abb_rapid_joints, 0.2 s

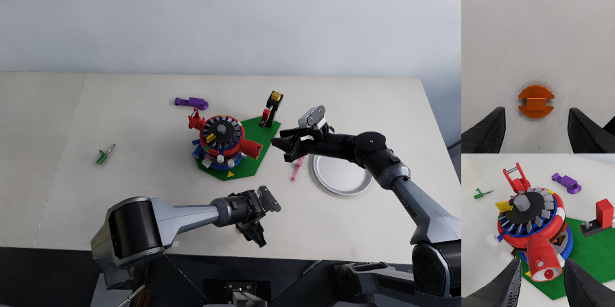R joints 5 86 -52 73 46 -79, 330 -90 234, 38 76 -53, 74 -59 -32, 35. L joints -67 110 -63 -2 47 -10, 134 -12 53, 1 -2 -100, -82 -57 0, 51. Camera -17 24 871, 42 2 -91, 5 -100 0
T_ROB_R: MoveAbsJ [4.7,86.4,-52.1,72.9,46.3,-79.2], vmax, fine, tool0;
T_ROB_R: g_MoveTo 35.2;
T_ROB_L: MoveAbsJ [-67.5,109.9,-63.1,-1.5,47.0,-10.2], vmax, fine, tool0;
T_ROB_L: g_MoveTo 50.6;

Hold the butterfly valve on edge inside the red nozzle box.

T_ROB_R: g_MoveTo 35.5;
T_ROB_L: MoveAbsJ [-67.2,113.3,-60.1,-2.7,39.3,-8.5], vmax, fine, tool0;
T_ROB_L: g_MoveTo 51.1;
